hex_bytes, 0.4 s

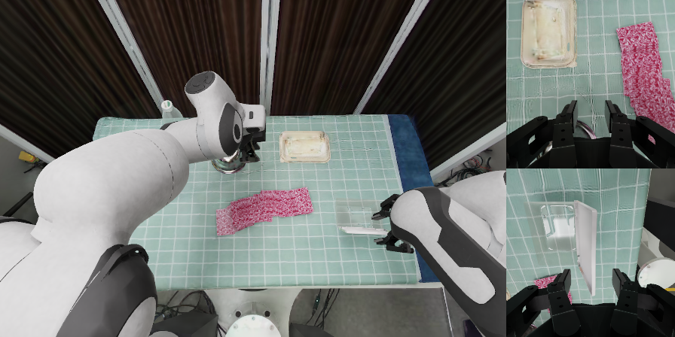R 317 715 139, -26 97 1, -5 0 -100, 50. L -1 754 381, 34 94 -2, -4 0 -100, 33. Camera 896, -1 92 40, 100 1 0

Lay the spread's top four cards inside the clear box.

64C6FC8B97B484054B6828008008008008008009CC
